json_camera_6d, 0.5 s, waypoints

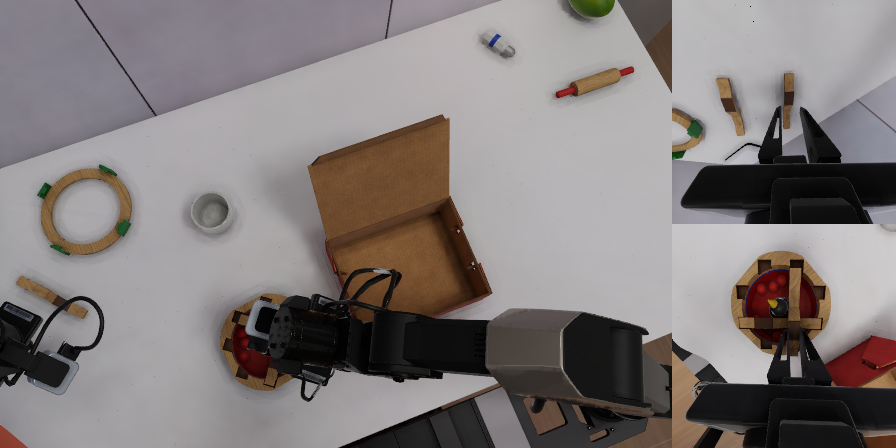R -57 152 781, -48 9 87, 28 -93 25, 13. L -427 181 769, -15 37 92, -38 84 -40, 24. Camera 843, 0 -26 -97
{"right": {"position": [-0.057, 0.152, 0.781], "rotation": [-0.832, -0.362, -0.420, 0.277, -0.927, 0.252], "gripper": 0.013}, "left": {"position": [-0.427, 0.181, 0.769], "rotation": [0.913, 0.408, -0.009, -0.377, 0.836, -0.398], "gripper": 0.024}}

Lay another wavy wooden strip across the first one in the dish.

{"right": {"position": [-0.058, 0.148, 0.783], "rotation": [-0.828, -0.368, -0.424, 0.280, -0.925, 0.256], "gripper": 0.000}, "left": {"position": [-0.427, 0.181, 0.769], "rotation": [0.912, 0.409, -0.011, -0.379, 0.835, -0.400], "gripper": 0.024}}
